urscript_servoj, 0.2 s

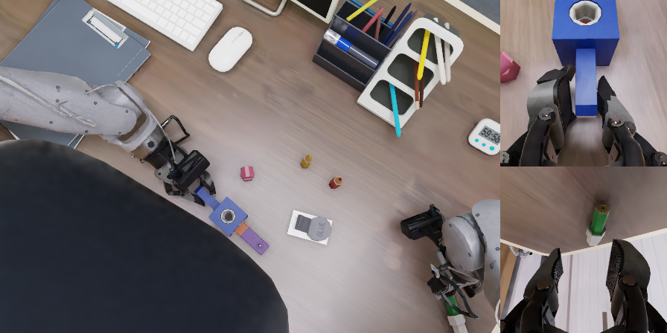R joints 23 -45 -57 -93 0 -10 67, 330 -393 90, -24 -31 -92, 80 -59 -1, 45. L joints 39 -40 9 -84 75 -30 30, 234 92 25, -14 -87 -48, -99 17 0, 19. Camera 194 -44 967, 15 9 -98, 54 -84 0
servoj([0.4094, -0.7863, -1.0025, -1.6149, 0.0011, -0.1675, 1.1646]) # right
rq_move(159) # right
servoj([0.6854, -0.7000, 0.1501, -1.4618, 1.3067, -0.5300, 0.5299]) # left
rq_move(214) # left

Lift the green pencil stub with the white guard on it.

servoj([0.3653, -0.7989, -1.0034, -1.5488, 0.0123, -0.1724, 1.1535]) # right
rq_move(157) # right
rq_move(255) # left
